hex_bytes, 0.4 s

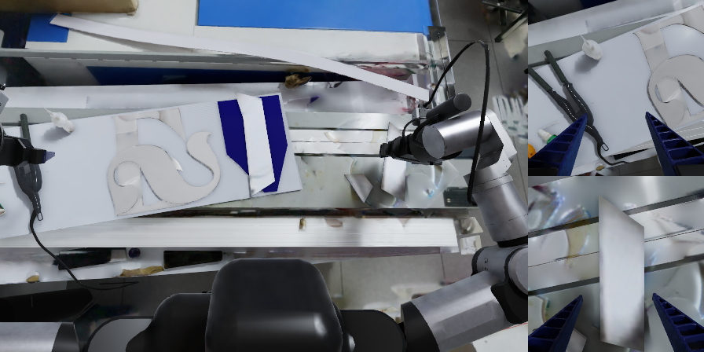R 422 825 278, 4 98 21, 98 0 -18, 89. L -469 684 235, 6 93 37, 99 0 -17, 79. Camera 860, 5 96 26, 100 -5 0

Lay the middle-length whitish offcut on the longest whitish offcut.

7FB8158268008008002338008008008008008003BD
